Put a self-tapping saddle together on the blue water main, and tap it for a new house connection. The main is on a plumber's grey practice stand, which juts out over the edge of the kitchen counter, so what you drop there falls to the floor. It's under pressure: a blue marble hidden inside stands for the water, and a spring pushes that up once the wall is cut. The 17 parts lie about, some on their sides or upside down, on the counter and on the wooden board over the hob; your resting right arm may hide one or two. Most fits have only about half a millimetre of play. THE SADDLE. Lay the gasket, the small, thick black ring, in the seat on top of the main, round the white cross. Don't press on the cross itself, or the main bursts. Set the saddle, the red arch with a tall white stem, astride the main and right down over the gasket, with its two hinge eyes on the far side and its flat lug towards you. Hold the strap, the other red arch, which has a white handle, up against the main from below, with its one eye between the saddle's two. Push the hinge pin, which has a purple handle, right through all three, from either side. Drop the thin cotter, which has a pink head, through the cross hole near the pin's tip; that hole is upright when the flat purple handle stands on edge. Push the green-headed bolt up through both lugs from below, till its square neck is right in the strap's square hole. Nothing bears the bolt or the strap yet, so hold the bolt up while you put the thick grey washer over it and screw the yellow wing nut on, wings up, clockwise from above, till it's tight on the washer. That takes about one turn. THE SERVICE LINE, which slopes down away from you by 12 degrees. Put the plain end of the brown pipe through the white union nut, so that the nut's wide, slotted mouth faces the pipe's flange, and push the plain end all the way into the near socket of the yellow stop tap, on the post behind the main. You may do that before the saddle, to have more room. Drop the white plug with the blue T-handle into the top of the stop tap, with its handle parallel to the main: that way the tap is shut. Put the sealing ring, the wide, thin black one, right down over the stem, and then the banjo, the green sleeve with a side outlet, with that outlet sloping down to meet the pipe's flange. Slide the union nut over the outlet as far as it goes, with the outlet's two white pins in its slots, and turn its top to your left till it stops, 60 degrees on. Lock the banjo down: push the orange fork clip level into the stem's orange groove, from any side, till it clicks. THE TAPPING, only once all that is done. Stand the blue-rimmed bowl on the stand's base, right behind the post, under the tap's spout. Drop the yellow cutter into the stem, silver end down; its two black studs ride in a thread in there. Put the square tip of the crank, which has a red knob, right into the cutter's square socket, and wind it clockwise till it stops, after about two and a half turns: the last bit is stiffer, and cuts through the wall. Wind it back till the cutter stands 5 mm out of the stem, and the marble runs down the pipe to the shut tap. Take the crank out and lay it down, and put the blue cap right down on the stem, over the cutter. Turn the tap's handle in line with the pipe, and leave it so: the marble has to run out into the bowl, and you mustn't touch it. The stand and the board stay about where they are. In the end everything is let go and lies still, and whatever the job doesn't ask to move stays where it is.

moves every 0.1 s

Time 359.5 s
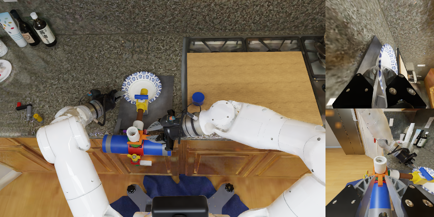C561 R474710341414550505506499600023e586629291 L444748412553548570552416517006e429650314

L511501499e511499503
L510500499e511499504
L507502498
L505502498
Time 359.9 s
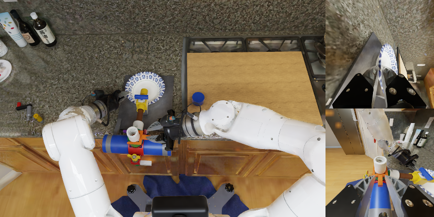C561 R474710341414550505506499600023e586629291 L448748411553548570552416517006e432649315

L504503500
L505505500
L504504500
L502502500
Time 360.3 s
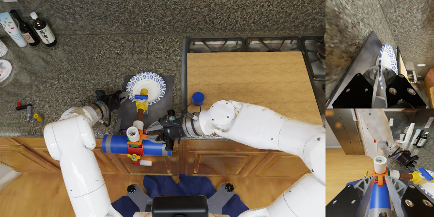C561 R474710341414550505506499600023e586629291 L449749411553547570552416517006e432650315

hold
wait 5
L500501499499500499518
L500501499499500499518
L500499500500500500514
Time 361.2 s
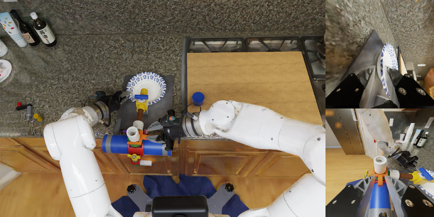C561 R474710341414550505506499600023e586629291 L449750411553548570551416518023e432650315

L501497501
L501497501
L500497501
L500497502
L500497502
L500497502
L498495499
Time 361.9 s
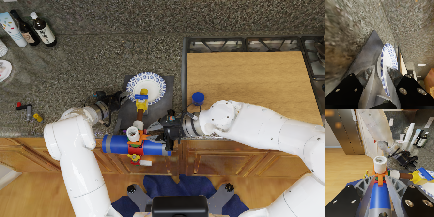C561 R474710341414550505506499600023e586629291 L449750411553548570552416518023e432650315

L496494496
L492491491
L489490489
L489490490
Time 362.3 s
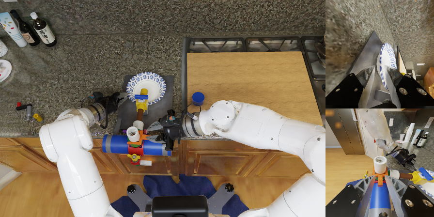C561 R474710341414550505506499600023e586629291 L446747407554548570552416518023e431647313

L491492491
L493494493e506495499
L494494495e508497501
L494496495
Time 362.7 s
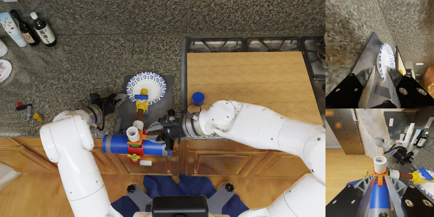C561 R474710341414550505506499600023e586629291 L444745405553548570552416518023e432645312

L494496494
L495495495
L495495496
L496496498e506499501
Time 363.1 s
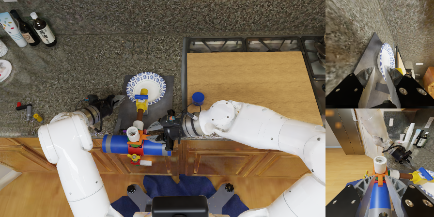C561 R474710341414550505506499600023e586629291 L443744403553548570551416518023e432644312

L498497499e506500502
hold
hold
hold
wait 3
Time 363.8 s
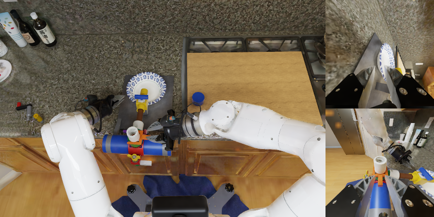C561 R474710341414550505506499600023e586629291 L442744402553548570552416518023e434644312

L485498497499498504515
L470498493499497508515
L463497492499497511508
L463498491498497511500
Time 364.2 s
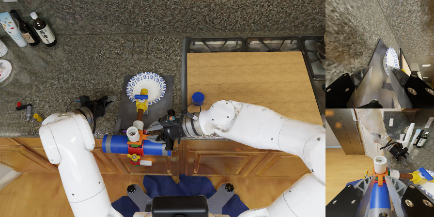C561 R474710341414550505506499600023e586629291 L431743400545554571560423521038e435641310

L464496492498497511500
L463497491498497511500
L464497491499497511500e510497500
L463497491499497511500e511499502
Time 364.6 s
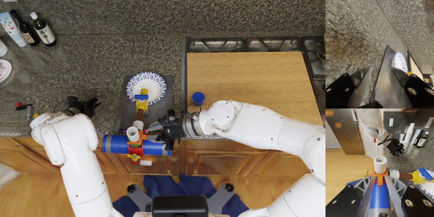C561 R474710341414550505506499600023e586629291 L417741396533562571570433526038e437638309

L463499490498497511500
L462499490498497511500
L463497491498497510500
L463496491498497510500
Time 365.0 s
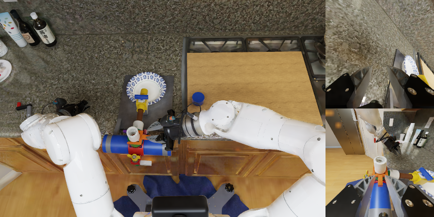C561 R474710341414550505506499600023e586629291 L402741392521568570577445531038e439638309

L463496492499497511500e510504505
L463496492499497511500e511506507
L463499490498497511500
L463498490498497511500
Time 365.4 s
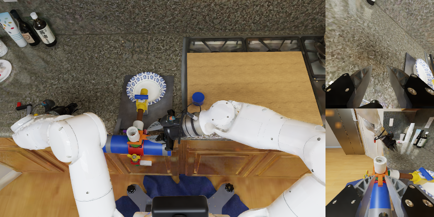C561 R474710341414550505506499600023e586629291 L387740388507572569583457535038e442639311

L464497491498498511500
L464497491498498511500
L463497492498497511500e506510508
L463498491498497511500e506512510
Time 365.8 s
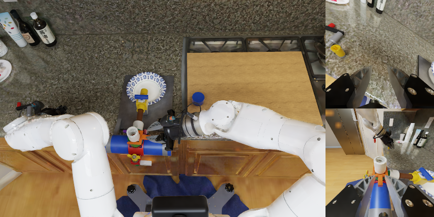C561 R474710341414550505506499600023e586629291 L373739384494573568587471539038e443641312

L463498491498497511500
L462497491498497511500
L464496491498497511500
L467497492498497510500
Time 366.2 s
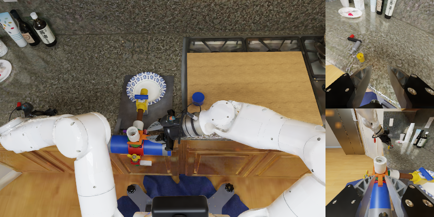C561 R474710341414550505506499600023e586629291 L358738381480573565589486544038e443644314

L479498495499498506500e501511507
L482499496499499505500e501512507
L482499495499499505500
L482498496499499505500
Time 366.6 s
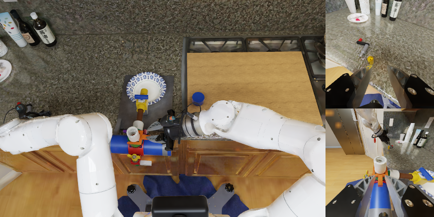C561 R474710341414550505506499600023e586629291 L351737379473572563589493546038e443648316

L486499497499499504500
L489499498499499504500
L491499498500499503500e502508505
L492499499500500503500e501509505
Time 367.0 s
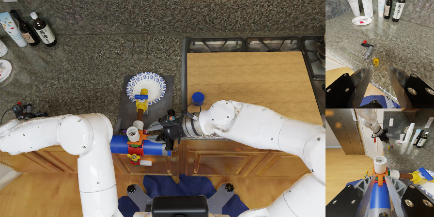C561 R474710341414550505506499600023e586629291 L346737378469571563588497547038e443649317

L492500498
L492499499499500502500
L492499498499499502500
L496500499
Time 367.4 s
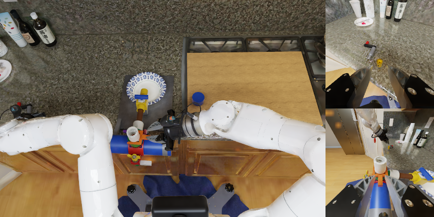C561 R474710341414550505506499600023e586629291 L344736377467571562588500548038e442651318

hold
hold
hold
L498509505
L496516509501500501500
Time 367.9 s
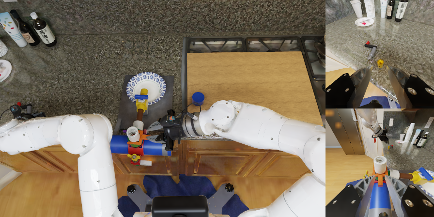C561 R474710341414550505506499600023e586629291 L342738378466571562588500548038e442652318

L498516508
L499513507
L498510507
L499510506
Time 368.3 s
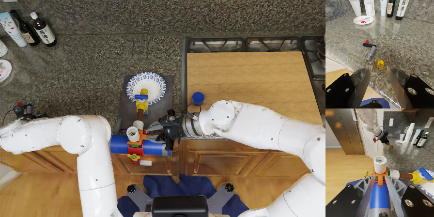C561 R474710341414550505506499600023e586629291 L341743380466571562588501548038e440655320

L499508505
L500505504
L499505504
L498506505e493499498
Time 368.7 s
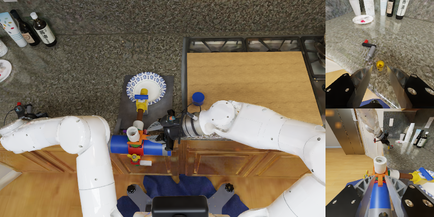C561 R474710341414550505506499600023e586629291 L341745381466571562588501548038e438657320

L499507505e492499498
L500504507
L501502505
hold
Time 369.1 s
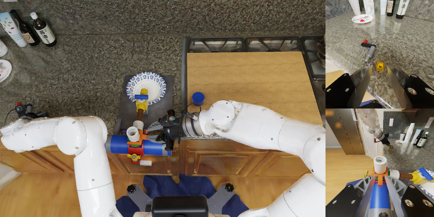C561 R474710341414550505506499600023e586629291 L340746383466570562588501548038e437657319

hold
hold
L501501500500501500462
L500500500500501500462
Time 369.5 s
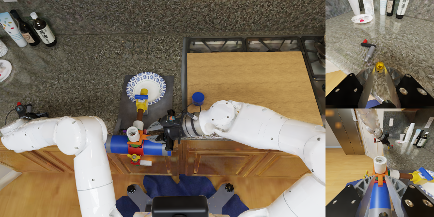C561 R474710341414550505506499600023e586629291 L340747383466570562588501547023e437656319

L500500500500500500476
L500500500500500500479
L500500500500500500479
L500500500500500500479
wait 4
R514500505 L501491500
R528500511 L501481500
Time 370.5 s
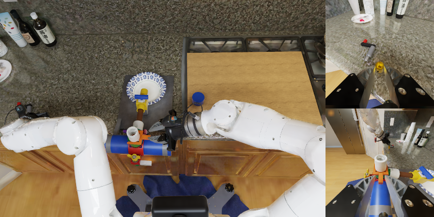C561 R477710341414551504505500600023e587629290 L341745383466571562588500547022e437655319

R535498517 L500474501
R535498517 L503472497501500501490
R535498516 L508471494502501500490
R534498516 L510471493
